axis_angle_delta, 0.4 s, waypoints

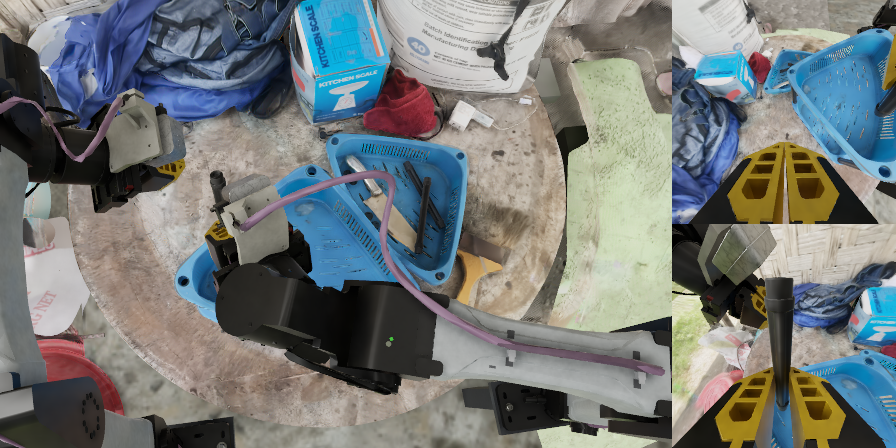R 245 160 295, 77 47 -44, 43 -88 -18, 11. L 336 222 275, 16 -73 -67, -99 -12 -12, 0. Camera 62 100 830, 31 -10 -95, -12 -99 7

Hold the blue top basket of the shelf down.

right position: -3.1 5.9 0.7; rotation: 0.11 -0.91 0.39 16.4; gripper: 0.0
left position: 0.0 0.0 0.0
